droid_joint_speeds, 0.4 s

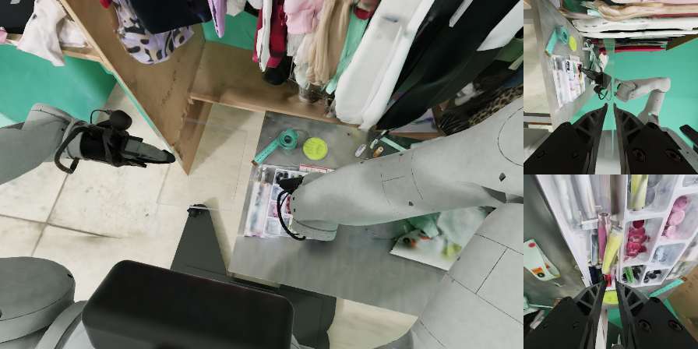R joints -157 72 118 -125 -20 28 38, 357 -108 31, 44 -1 -90, 3 100 0, 17. L joints 63 -6 -27 -94 -103 53 -68, 291 194 201, 3 -100 -7, 0 -7 100, 14. Camera 105 -40 767, 32 7 -94, 23 -97 0

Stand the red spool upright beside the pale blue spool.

[-0.02, 0.04, -0.02, 0.04, 0.03, 0.01, -0.04, 0.80, 0.00, 0.00, 0.00, 0.00, 0.00, 0.00, 0.00, 1.00]
